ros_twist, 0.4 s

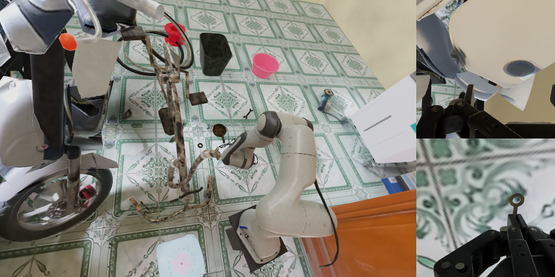R 440 -578 27, 19 -5 -98, 35 94 2, 4. L 357 734 829, 46 -1 -89, 3 100 0, 87. Camera 81 -3 1218, 39 -34 -86, -37 -91 19

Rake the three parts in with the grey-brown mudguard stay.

right_twist: {linear: {x: 0.000, y: 0.000, z: 0.002}, angular: {x: -0.01, y: 0.00, z: -0.01}}
right_gripper: {position: 0.000}
left_twist: {linear: {x: 0.000, y: 0.000, z: 0.000}, angular: {x: 0.00, y: 0.00, z: 0.00}}
left_gripper: {position: 0.087}
